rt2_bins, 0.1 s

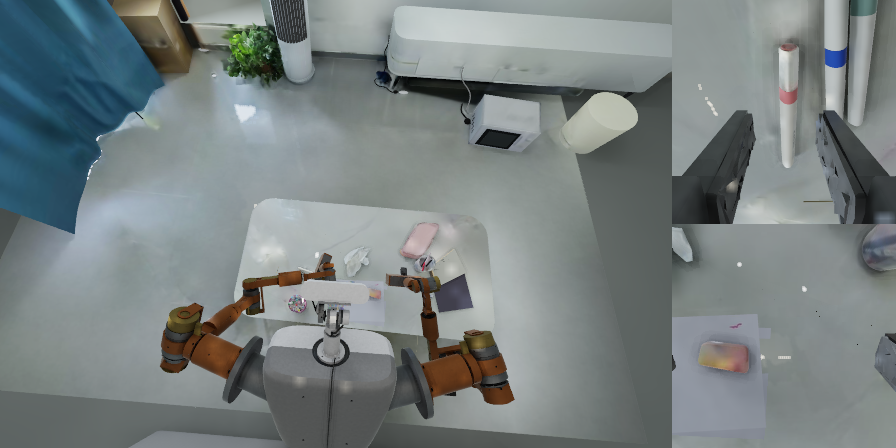R 324 -293 234, 27 0 -96, 0 -100 0, 84. L 349 111 81, 7 24 -97, -96 28 0, 24. Camera 77 -2 1591, 34 2 -94, 8 -100 1

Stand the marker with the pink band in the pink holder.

0 128 128 128 128 128 128 0 129 129 122 127 128 128 185
